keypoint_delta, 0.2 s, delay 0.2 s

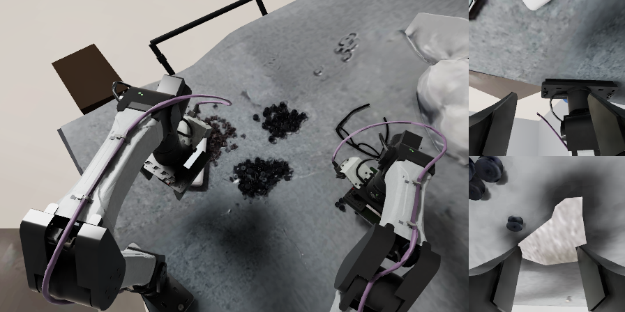R 362 802 218, 5 100 -4, 71 -1 70, 65. L -151 672 251, 0 100 -2, 83 -1 -56, 82. Camera 814, 0 90 43, 100 0 0

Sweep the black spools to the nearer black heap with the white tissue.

R459505505504502510499499499 L500500500
